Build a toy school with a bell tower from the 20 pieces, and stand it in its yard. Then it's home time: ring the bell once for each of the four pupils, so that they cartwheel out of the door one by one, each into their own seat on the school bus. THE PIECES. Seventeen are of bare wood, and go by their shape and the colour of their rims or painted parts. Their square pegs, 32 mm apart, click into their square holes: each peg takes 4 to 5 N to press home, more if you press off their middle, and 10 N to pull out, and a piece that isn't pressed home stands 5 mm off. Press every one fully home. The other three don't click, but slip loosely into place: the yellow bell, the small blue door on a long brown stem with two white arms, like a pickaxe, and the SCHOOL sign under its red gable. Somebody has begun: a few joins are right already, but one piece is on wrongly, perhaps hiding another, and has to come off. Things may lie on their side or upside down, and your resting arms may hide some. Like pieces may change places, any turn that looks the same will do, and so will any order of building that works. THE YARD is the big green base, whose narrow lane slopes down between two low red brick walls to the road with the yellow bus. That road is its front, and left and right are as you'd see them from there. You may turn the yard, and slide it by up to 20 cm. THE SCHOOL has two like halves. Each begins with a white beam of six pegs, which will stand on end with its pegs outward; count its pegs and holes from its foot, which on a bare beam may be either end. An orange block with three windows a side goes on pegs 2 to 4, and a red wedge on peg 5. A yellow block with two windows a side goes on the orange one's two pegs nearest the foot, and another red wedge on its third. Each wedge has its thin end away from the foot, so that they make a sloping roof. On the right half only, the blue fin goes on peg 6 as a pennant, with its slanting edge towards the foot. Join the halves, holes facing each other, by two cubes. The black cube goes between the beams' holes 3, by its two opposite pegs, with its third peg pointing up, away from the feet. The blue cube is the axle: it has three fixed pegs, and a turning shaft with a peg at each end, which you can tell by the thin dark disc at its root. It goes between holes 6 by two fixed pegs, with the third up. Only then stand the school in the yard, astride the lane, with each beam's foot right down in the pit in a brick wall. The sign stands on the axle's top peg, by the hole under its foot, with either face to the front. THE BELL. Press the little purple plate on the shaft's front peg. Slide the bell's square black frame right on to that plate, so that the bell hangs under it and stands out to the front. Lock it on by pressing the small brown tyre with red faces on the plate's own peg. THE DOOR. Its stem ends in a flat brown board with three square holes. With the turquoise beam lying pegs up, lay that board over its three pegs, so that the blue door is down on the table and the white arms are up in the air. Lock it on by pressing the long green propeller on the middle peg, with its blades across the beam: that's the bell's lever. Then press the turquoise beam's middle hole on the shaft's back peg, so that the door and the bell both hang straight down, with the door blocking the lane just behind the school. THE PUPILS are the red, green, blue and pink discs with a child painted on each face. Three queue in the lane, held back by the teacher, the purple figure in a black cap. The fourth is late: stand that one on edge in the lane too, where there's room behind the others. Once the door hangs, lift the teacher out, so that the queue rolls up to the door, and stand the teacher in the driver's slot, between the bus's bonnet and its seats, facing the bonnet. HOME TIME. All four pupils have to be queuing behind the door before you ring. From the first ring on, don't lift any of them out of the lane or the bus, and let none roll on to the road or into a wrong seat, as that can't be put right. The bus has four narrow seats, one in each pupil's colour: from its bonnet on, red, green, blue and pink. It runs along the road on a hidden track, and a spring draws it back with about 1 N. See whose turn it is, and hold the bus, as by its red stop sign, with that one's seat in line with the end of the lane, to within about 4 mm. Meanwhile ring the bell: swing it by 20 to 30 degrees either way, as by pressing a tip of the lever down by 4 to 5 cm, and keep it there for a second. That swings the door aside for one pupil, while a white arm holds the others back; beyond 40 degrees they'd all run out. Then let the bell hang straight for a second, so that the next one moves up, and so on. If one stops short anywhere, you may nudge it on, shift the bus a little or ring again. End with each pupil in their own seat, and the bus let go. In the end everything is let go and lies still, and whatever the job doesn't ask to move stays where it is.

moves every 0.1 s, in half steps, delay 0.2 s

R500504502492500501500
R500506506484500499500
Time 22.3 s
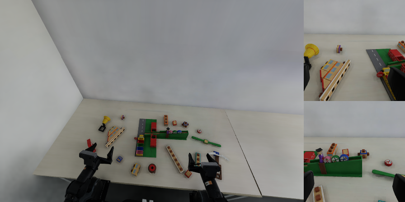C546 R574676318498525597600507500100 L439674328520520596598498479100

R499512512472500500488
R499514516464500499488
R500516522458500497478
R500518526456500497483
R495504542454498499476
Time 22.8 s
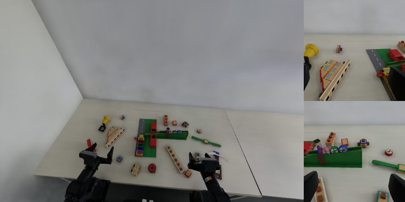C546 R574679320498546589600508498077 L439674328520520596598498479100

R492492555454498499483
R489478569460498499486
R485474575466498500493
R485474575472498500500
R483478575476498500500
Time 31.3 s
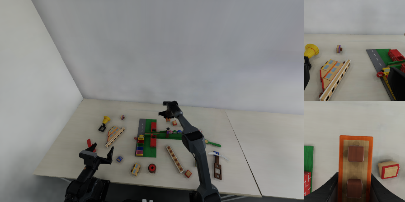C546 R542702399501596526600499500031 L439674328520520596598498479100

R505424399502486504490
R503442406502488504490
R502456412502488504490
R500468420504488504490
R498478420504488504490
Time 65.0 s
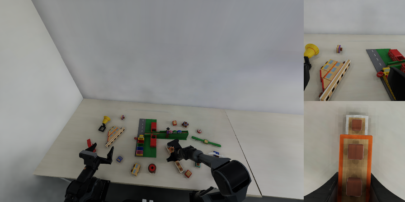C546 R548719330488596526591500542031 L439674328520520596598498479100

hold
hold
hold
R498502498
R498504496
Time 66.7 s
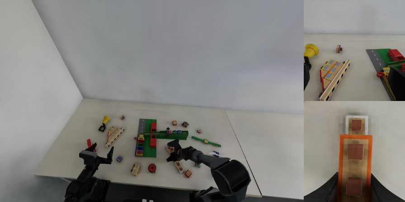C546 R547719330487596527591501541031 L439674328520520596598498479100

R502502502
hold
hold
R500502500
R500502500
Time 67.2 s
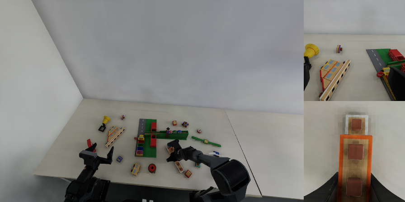C546 R548720330487596527591500542031 L439674328520520596598498479100

R500504500
R500506498
R502508498
R502510498
R502512498
R500510498
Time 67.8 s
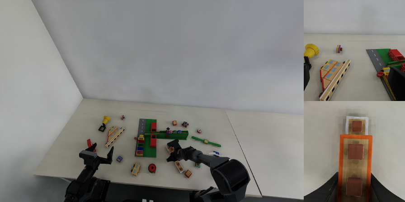C546 R548720331487595527590500543031 L439674328520520596598498479100

R500506498
hold
hold
hold
hold
hold
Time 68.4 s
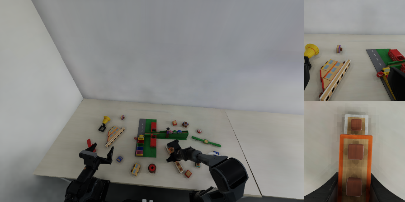C546 R548721331487595527591500542031 L439674328520520596598498479100

R502506496496502498490
R503510490
R505512488494502498490
R509516485492502497490
R509520481490502497490
R510522477488500495490
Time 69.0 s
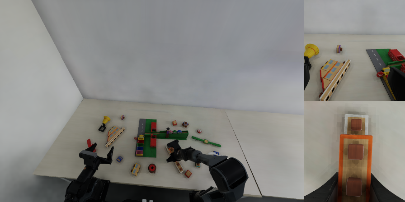C546 R547721331487595527591500542031 L439674328520520596598498479100

R510526473488500495490
R512528469486500495490
R512524469486500495490
R512522469486502495490
R512520471488502495490
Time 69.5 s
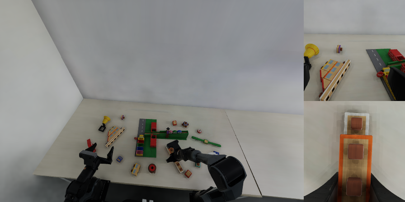C546 R548722330488596527591500542031 L439674328520520596598498479100

R512520471488500495490
R512520471488502495490
R512520471488502495490
R512520471488502495490
R514520471488502495490
R514520471488502495490
R512520471488502495490
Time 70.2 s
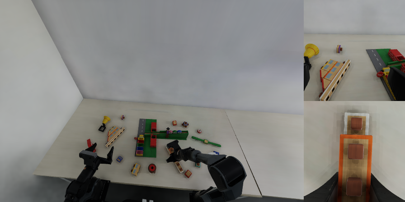C546 R548722330488596527591500542031 L439674328520520596598498479100

R512520473488502495490
R512520471488502495490
R514520471488502495490
R514520471488502495490
R512520471488502495490
R509514481492502497490
R505508488494502498490
R502504496498500498490
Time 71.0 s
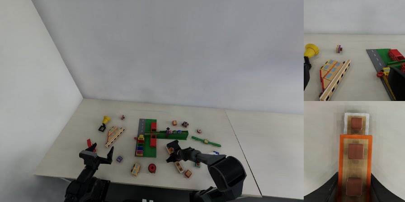C546 R548722330488596527591500542031 L439674328520520596598498479100

R498500502502500500490
R500500502500500500520
R500500502500500500520
R500500500500500500516
hold
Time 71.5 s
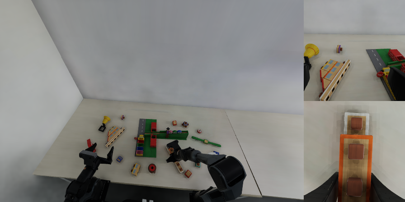C546 R548723330488596526591500542048 L439674328520520596598498479100

hold
R500496500
hold
R500492500
R500488500
R500488500
R500492500
R500494500
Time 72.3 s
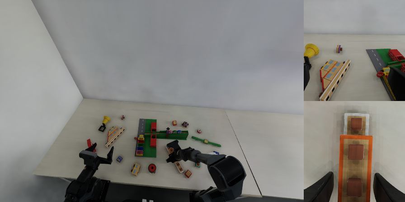C546 R547722330488596527591500542049 L439674328520520596598498479100

R498494500
R498494500
R500494502
R500494502
R498496502
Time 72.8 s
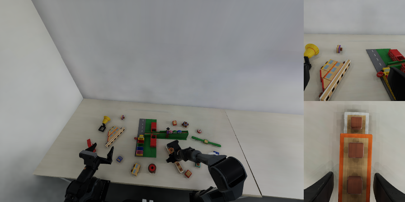C546 R548722330488596526591500542049 L439674328520520596598498479100

hold
hold
hold
hold
R502478496
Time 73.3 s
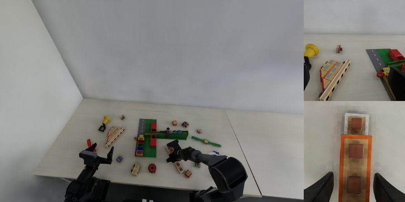C546 R548721330488596527591500542049 L439674328520520596598498479100

R503454490
R509424483
R514404477
R511422509498504498500
R507448544496508498500
R505466570496512498500
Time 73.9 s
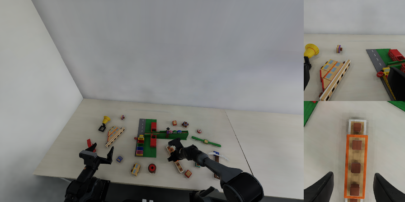C546 R548706329487595527590500543049 L439674328520520596598498479100

R510476578496512498500
R516482579494512496500
R520486579494512496500
R524488579494512498500
R528490578494512498500
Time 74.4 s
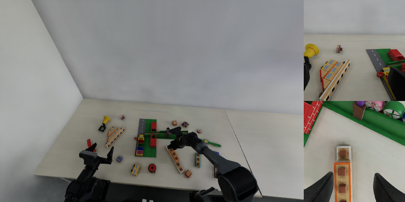C546 R549699345490596527594500534049 L439674328520520596598498479100

R530492580494510498500
R520498551494506498500
R520504551494506498500
R522506559494508500500
R527506576496508500500
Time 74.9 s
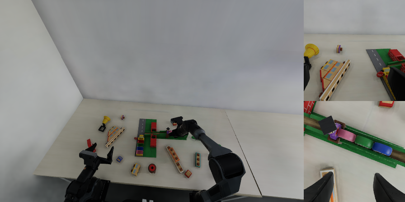C546 R553696360493596526596499528049 L439674328520520596598498479100

R526512580496508500500
R522520583496506500500
R518524581496506500500
R514534579
R509542576498502500500
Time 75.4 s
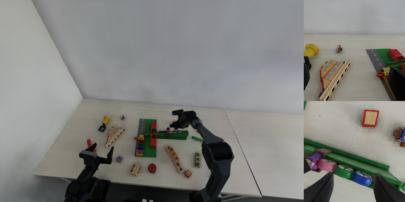C546 R558698378495597525597499523049 L439674328520520596598498479100

R505546574500502502500
R505552566
R504552556
R503548546
R503540538
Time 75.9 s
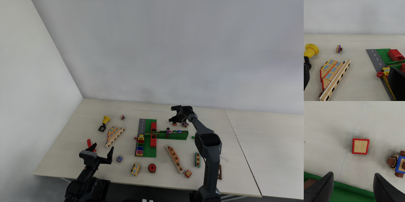C546 R558706393495597526598499522049 L439674328520520596598498479100

R504530528
R503528518
R503528510
R503528508
R503526508
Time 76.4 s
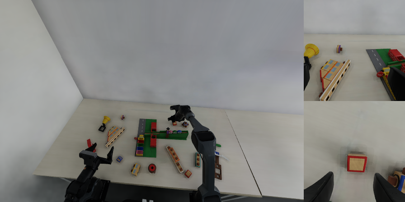C546 R558712398495597525598499522049 L439674328520520596598498479100

R501524510
R501522512
R501520516
R501516514
R501510512
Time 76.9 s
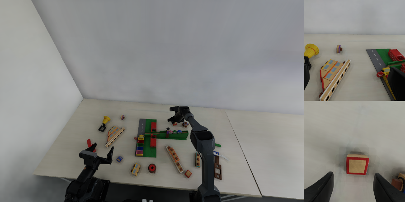C546 R558716398496597523598499522049 L439674328520520596598498479100

R501506510
R501504508
R503504508
R503506508
R502506506
R502506504
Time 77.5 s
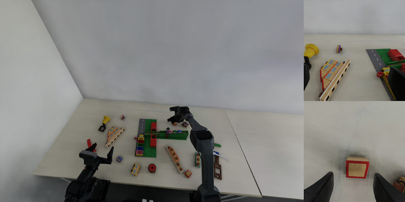C546 R558717399495597524598500522049 L439674328520520596598498479100

hold
hold
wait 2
R502510502502502500500
R502520504
R504526504
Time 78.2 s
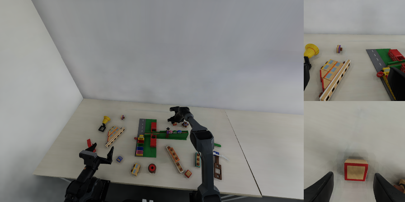C546 R558718400495597525598500521049 L439674328520520596598498479100

R504524500
R504522498
R502520498
R500518500
R500518500
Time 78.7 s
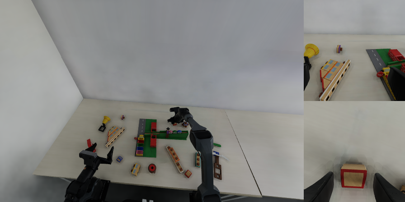C546 R559722401495596526598500521049 L439674328520520596598498479100

R498520502
R498514502
R498508502500502498460
R498502502500502498460
R498498502500502500465
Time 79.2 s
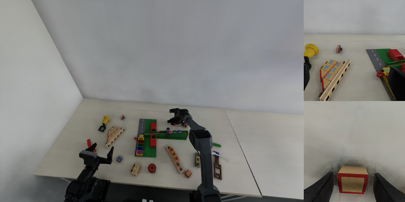C546 R559725401495597525598500521036 L439674328520520596598498479100

R498498500500500500470
R498498498500500498470
R498500498500500498470
hold
hold
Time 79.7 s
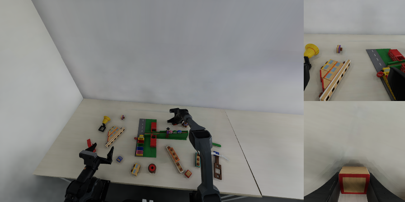C546 R559725402495597525598500520031 L439674328520520596598498479100

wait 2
R500478498
R500454498
R501424480
R501402464
R501404430496498500490
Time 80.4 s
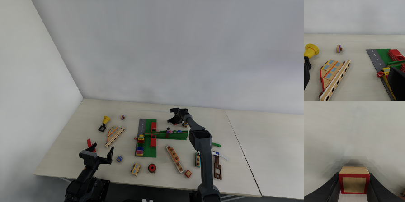C546 R559720401496597525598499520031 L439674328520520596598498479100

R503418404492498501490
R500444394490496499490
R499460400492496499490
R497470408494496500490
R494478412496496500490
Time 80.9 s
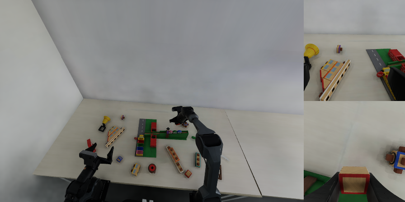C546 R560703385496597524598499521031 L439674328520520596598498479100

R492482414498494500490
R488486419500494502490
R488492419502492502490
R486496417502492502490
R486498419502490502490
